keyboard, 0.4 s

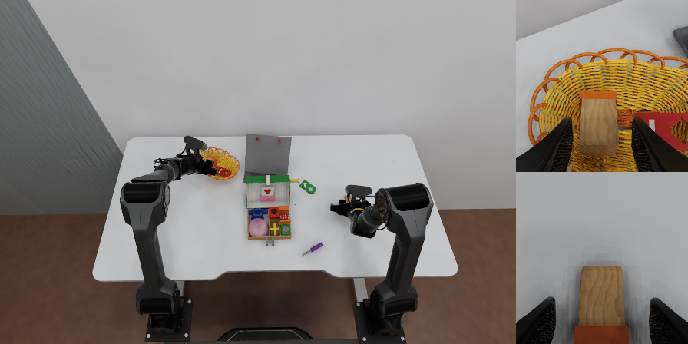R 331 998 510, 10 71 70, 99 -1 -14, 57. L -193 958 665, 31 70 64, 90 0 -44, 42. Camera 1027, 0 84 54, 100 0 0

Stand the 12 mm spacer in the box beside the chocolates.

R> w1
